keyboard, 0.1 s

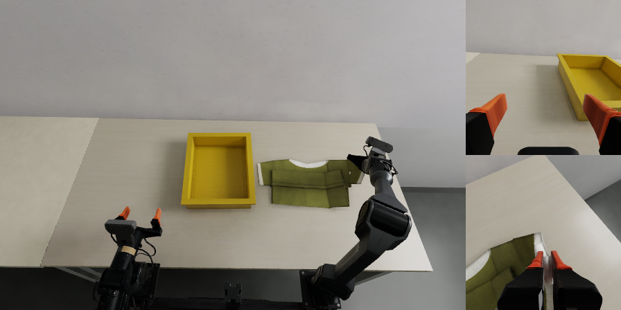R 540 859 544, 35 78 52, 85 -2 -53, 11. L -283 823 330, 8 23 97, 100 -7 -6, 100. Camera 996, 1 83 56, 100 -2 0

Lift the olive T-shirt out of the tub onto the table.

R> d10 f10 s3 k1 e1 l1 x11
